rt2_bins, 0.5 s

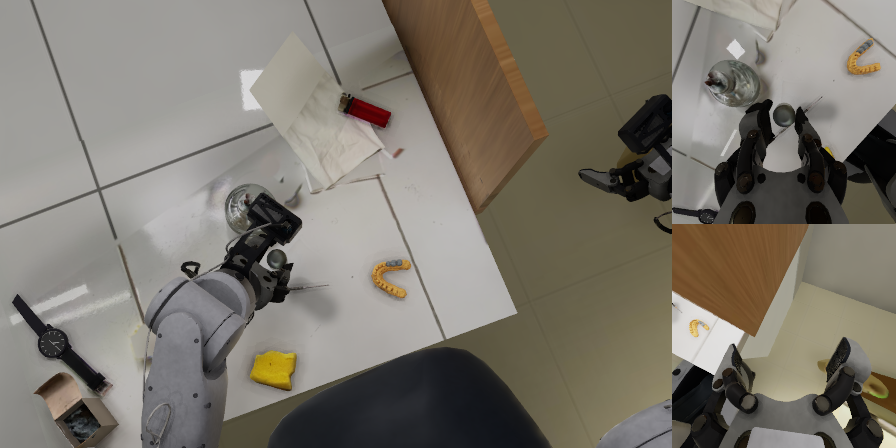R 354 -444 202, 75 31 -58, 39 -92 1, 121. L 384 28 73, 28 -45 -85, -84 -54 1, 29. Camera 194 9 1265, 17 -7 -98, -37 -93 0

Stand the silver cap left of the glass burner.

0 128 128 128 128 128 128 0 156 179 126 129 128 105 255
